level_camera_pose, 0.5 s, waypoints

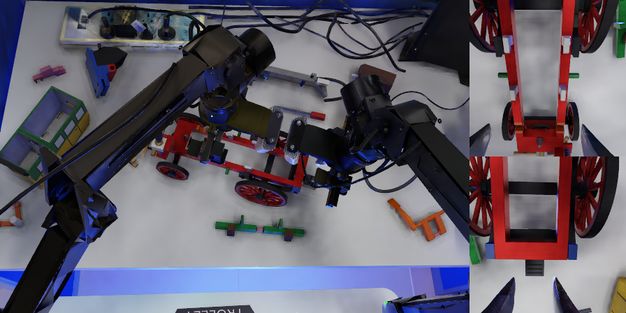R 196 760 289, -28 96 8, 28 1 96, 33. L 12 727 340, 1 100 0, -28 0 -96, 78. Camera 856, 5 92 38, 100 -6 0
R549690322472596508528501596033 L503682335501600500472500404078

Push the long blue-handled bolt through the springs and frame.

R594689338511599503511495599053 L503682335501600500472501404078
